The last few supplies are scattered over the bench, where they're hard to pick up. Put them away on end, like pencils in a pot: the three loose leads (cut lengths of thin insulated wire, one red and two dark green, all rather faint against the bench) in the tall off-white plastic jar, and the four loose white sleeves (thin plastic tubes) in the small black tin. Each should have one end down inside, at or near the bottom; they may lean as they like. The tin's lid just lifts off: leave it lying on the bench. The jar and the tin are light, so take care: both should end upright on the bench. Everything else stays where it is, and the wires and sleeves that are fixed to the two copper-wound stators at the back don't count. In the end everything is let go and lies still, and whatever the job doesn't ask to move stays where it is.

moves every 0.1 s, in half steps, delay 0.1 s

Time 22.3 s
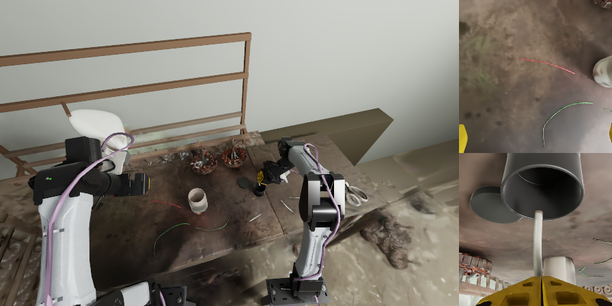C549 R534683365441581497513506401001 L422631330494588548600502509095

R505540504
R508540503
R508540503
R506542500
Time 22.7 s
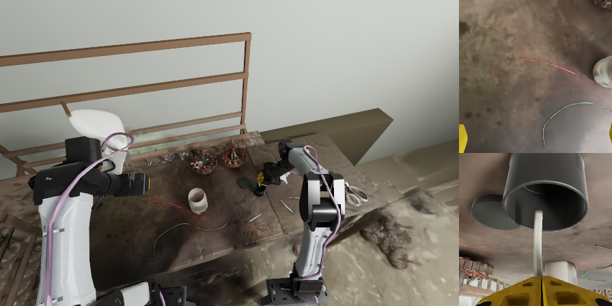C549 R534685366441581499513508401001 L422631330494588548600502509095

R507546498
R507550498
R505544497
R503542497
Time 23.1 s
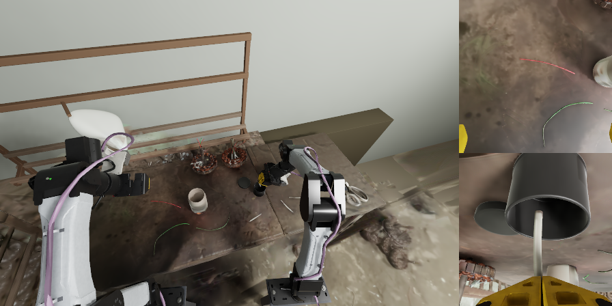C549 R535686367441581500512509401001 L422631330494588548600502509095

R501540496
R500540494494498500500
R500540494494498500500
R500540494494498500500
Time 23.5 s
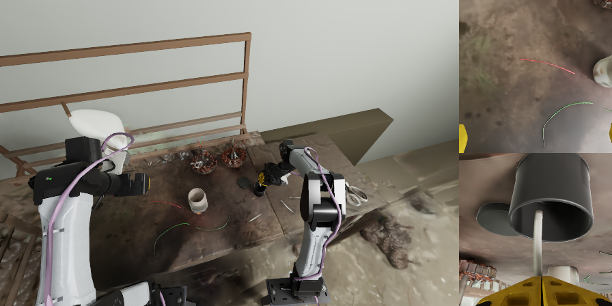C549 R536687367441581501512510401001 L422631330494588548600502509095

R502534494494498500500
R501524498
R500510500
hold
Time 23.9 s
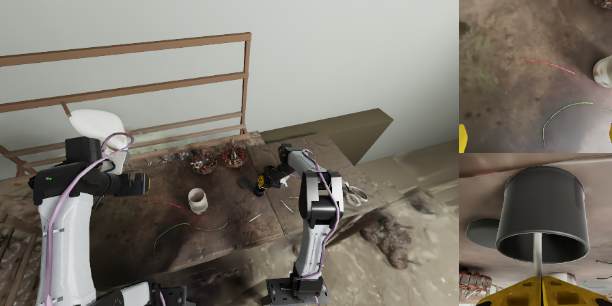C549 R536692366441581498513507401001 L422631330494588548600502509095

hold
hold
hold
R501498498500500500523
